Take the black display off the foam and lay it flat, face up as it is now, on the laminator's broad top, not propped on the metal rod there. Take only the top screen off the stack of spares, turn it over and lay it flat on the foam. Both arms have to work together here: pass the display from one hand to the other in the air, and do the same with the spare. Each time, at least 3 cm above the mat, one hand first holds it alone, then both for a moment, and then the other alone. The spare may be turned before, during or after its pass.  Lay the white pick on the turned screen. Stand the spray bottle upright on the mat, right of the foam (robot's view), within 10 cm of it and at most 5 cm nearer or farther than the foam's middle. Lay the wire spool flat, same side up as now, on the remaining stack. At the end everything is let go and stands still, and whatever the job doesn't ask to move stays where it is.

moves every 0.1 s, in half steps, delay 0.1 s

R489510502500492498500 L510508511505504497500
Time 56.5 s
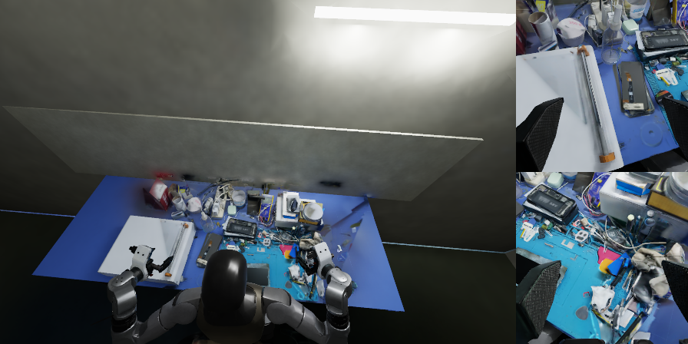C550 R553695313467561572593505538083e562689249 L413696312526560576595498469082e408693248

R481520502499484498500 L520516521510510494500
R457544506498462493500 L544536546519522488500
R442562509498448489500 L564552565526532486500
R420584505499432487500 L588566579530544485500e519570525
R405596500499422487500 L599576584530550487500e521564534
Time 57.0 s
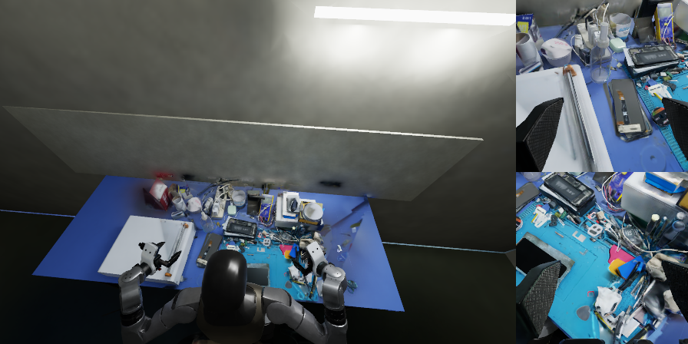C550 R546703314454563563582504557083e561690249 L420702321541545579590494457082e409702252

R396602489500418490500 L604572564521560497500
R390602479500420492500 L605566544512566509500
R385600466501424494500e510506533 L608562506492576531500
R385598457503428497500e512506542 L608554481483578543500
R392592455502438500500 L596546468478574546500
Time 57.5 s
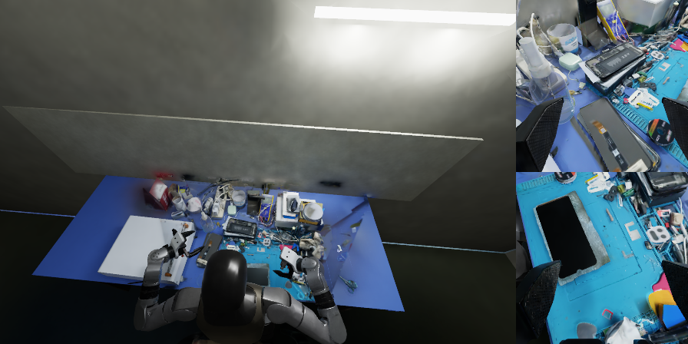C550 R521727310430567525535501594083e563695255 L444716332573546551556503417082e409707265

R398588454501444502500 L587540466477566542500
R420578458500458502500 L563534470480548532500
R438568460500468500500 L544528474484534523500
R460546470498482500500 L523520483491518512500
R474528479500488500500 L508506492496510507500
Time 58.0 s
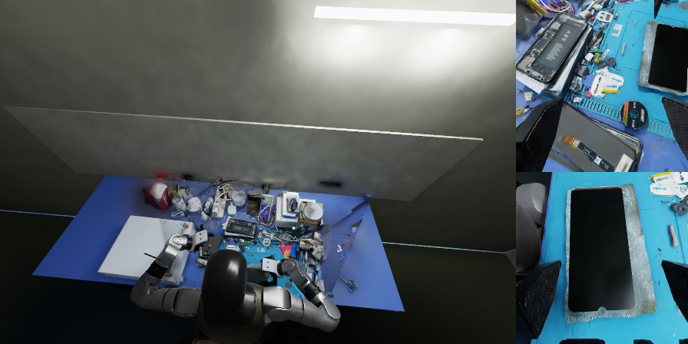C550 R506742304426566506508500600083e563700263 L458722327573565519524500403082e406699278

R486510488502494500500 L501500496
R491500496 L500494500
R492494498 L501494502
R493494496 L501492502
R492494498 L501494502
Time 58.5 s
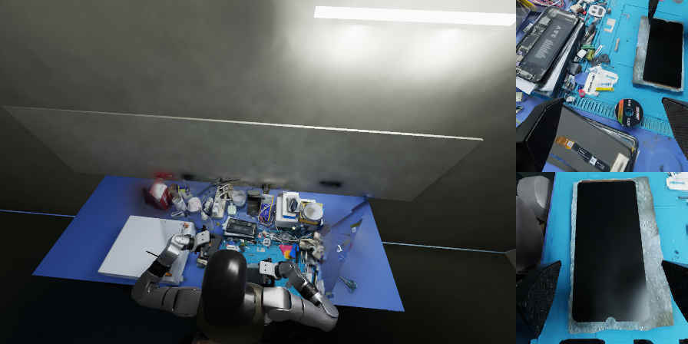C550 R505746303426567504506501600083e562702263 L458723326573567515522499402082e406699280

R492494498 L500496500
R492494498
R494494499
R496496499
hold
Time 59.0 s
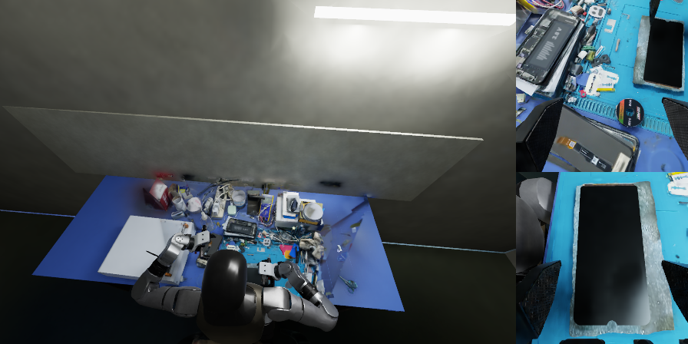C550 R504745302425567503505500600083e562702263 L458722326572567516521500402082e406698280

hold
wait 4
R499514504
R499528506498498500500
R501538504
R502540499
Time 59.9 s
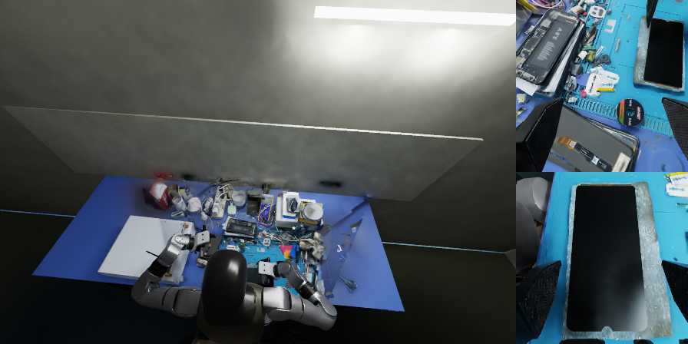C550 R503748304425566504504499600083e561704264 L458722326572567516521500402082e406698280

R503532497
R503524497
R502514499
R502510499
R502506499
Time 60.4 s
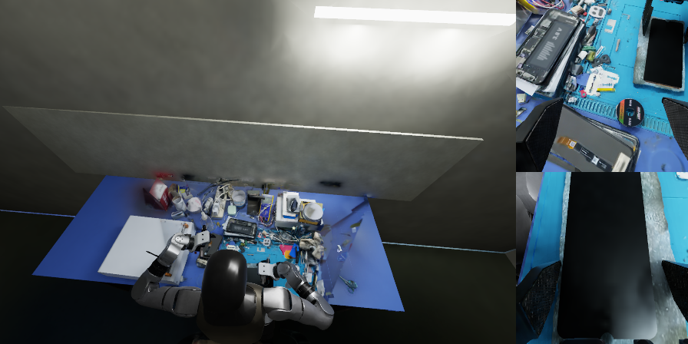C550 R503752304425566503504499600083e560706264 L458722326572567516521500402082e406698280

R502504499
hold
hold
R500504498500500500478
R500502498500500500478
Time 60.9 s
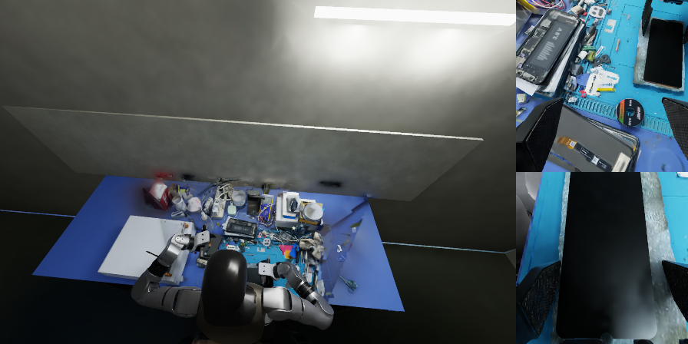C550 R503752304425566503504499600074e560707264 L458722326572567516521500402082e406698280

R500502498500502500487
R500502498498502500489
R500500500498500500489
R500500500500500500489
hold
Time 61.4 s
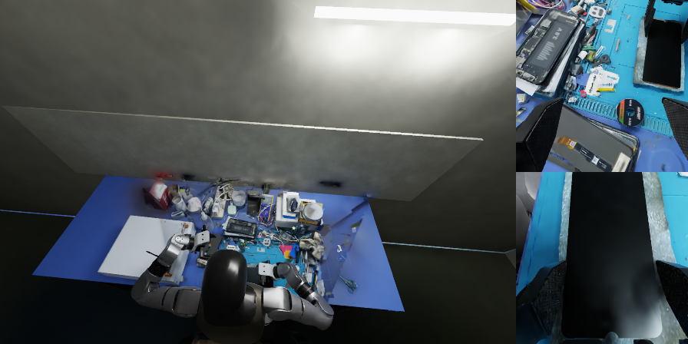C550 R503753304425566504504499600072e560707264 L458722326572567516521500402082e406698280

hold
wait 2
R500496500
R500492500
R500480502
R500472502
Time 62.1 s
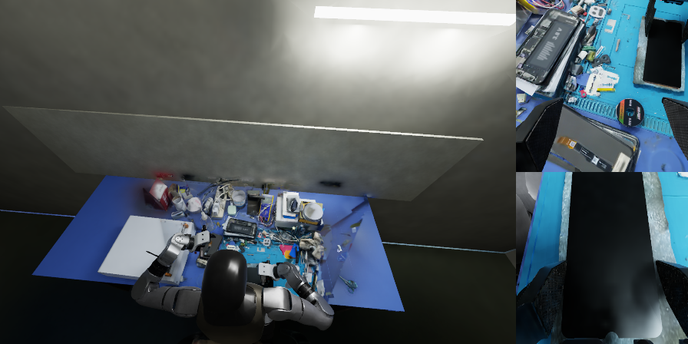C550 R504752303426567504504499600072e560707265 L458722326572567516521500402082e406698280

R486458513500496502490
R475450525500494502490
R457444549500490502490
R445446558498486501490
R430448569494482501490
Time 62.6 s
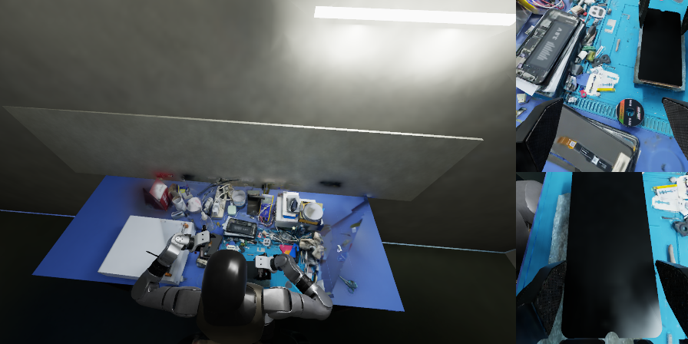C550 R498742311425567502499496600072e559707274 L458722326572567516521500402082e406698280

R426454575490480500490
R435464571488484497490
R445472565491486496490
R463482549493490496490
R474484539499494498490
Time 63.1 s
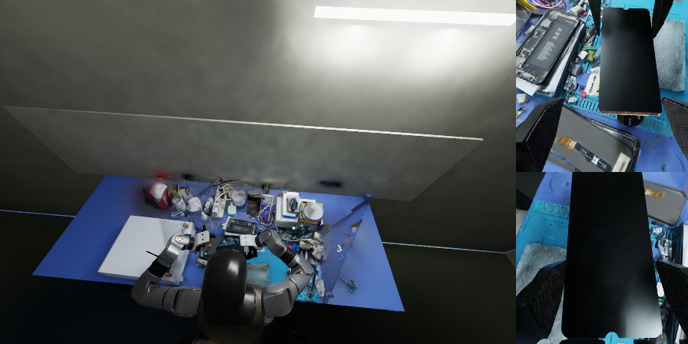C550 R482732326426566489485499599072e548708299 L458722326572567516521500402082e406698280

R488490524
R494490515
R498490510
R496488509
R496488509
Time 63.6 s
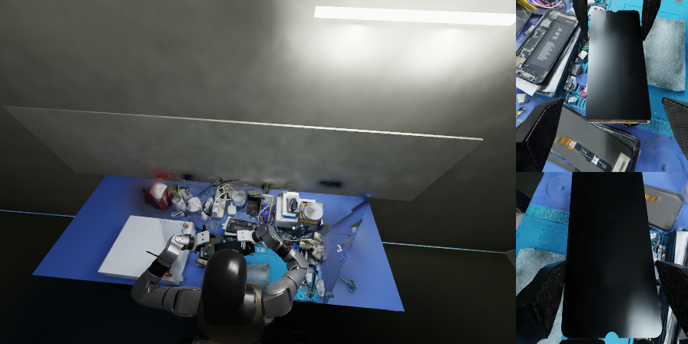C550 R481732329427566486483502599072e544707303 L458722326572567516521500402082e406698280

R498488510
R498492508
R499494506
R499494504
R500496502
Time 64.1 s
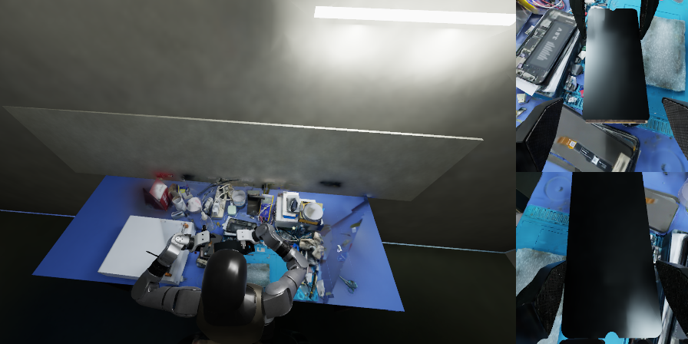C550 R480731330426566487483500599072e544707304 L458722326572567516521500402082e406698280

hold
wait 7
L508508502
L514514501
L528528503
L534540502501500504500
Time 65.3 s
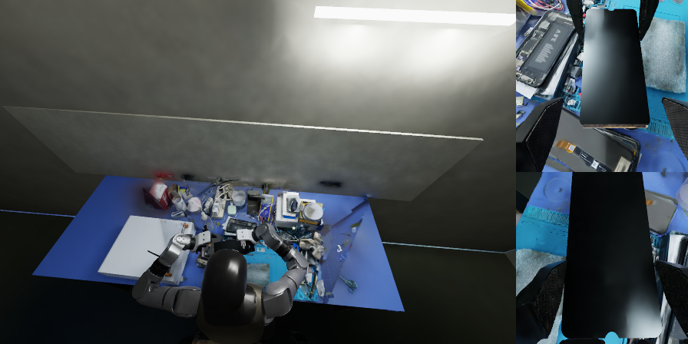C550 R480731330426566487483500599072e544707304 L460724326573567516521500402082e406699281

L538544503
L534542502
L524532502
L516522500
L508512500
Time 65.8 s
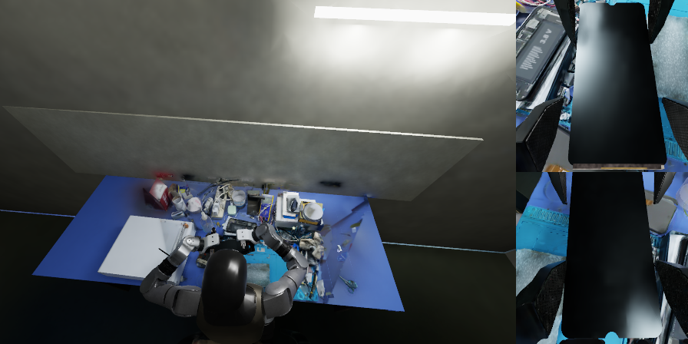C550 R480731330426566487483500599072e544707304 L467731327572568516521501402082e409704284

L506506499
L504504499
L504502499
L502502500500500500478
L502500500500500500478
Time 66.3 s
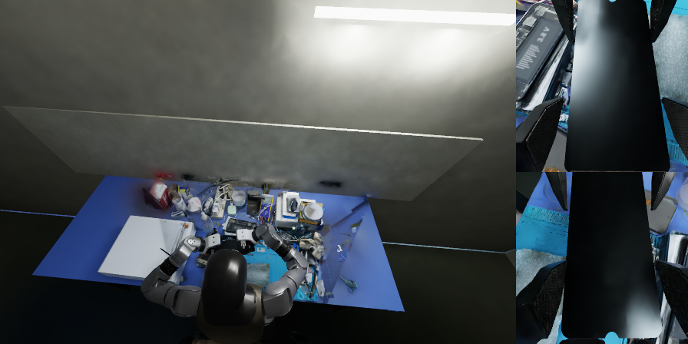C550 R480731330426566487483500599072e544707304 L467732327571568516521501402078e409705284

L502500500500500500488
L502500500500500500488
L502500500500500500488
hold
hold
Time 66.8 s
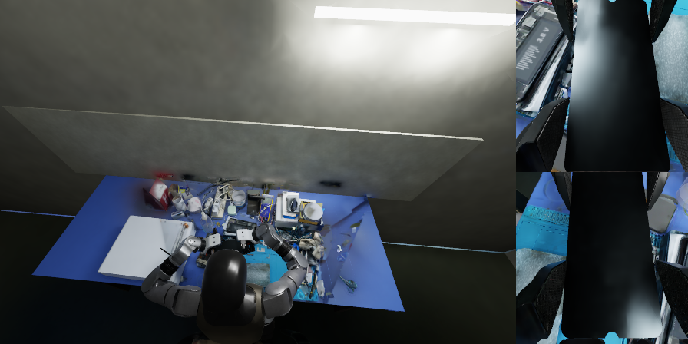C550 R480731330426566487483500599072e544707304 L468732327571568516521501402072e410705284

hold
hold
R498500500500500500514
R498500500500500500511
R498500500500500500508
hold
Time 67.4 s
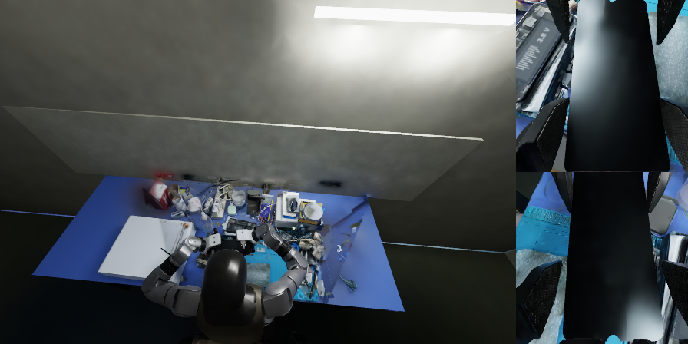C550 R480731330426566487483500598082e544706304 L468732327571568516521501402072e410705284

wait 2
R506492501 L498500500
R512484501 L498498500
R522470501496502507500 L486492499500498498490
R526460496492504517500 L474484498502496499490
R526452488484510533500 L445468497506486491490
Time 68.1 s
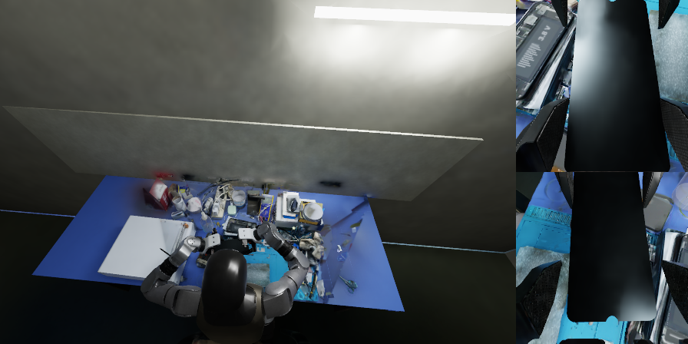C550 R483727331424564488485501599082e546707301 L465732327570569517523501403072e409704280

R524448479478514546500 L425452494510478484490
R516446475472520563500 L395436493520464476490
R512444474468524572500 L377422497528454470490
R509442482466524578500 L358424500527444476490
R510440486466524580500 L349430504519438482490
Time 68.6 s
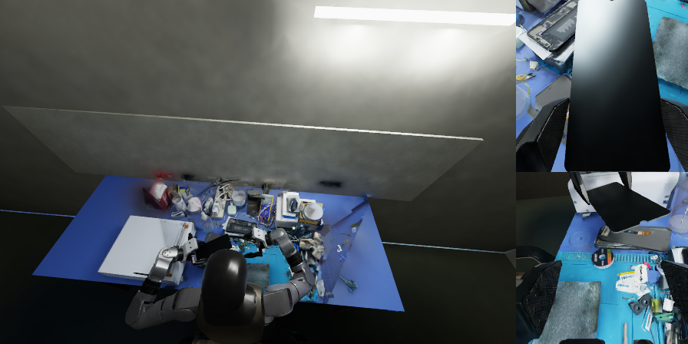C550 R487720325405529490495518598082e549713290 L445725323572558538547500412072e406701262

R513442489464524580500 L341454500495432495490
R516442492464524580500 L338470497479430501490
R514450493466520570500 L335492501470428505490
R514458493471518561500 L336502505471428507490
R512470493479512544500 L343520511481432510490
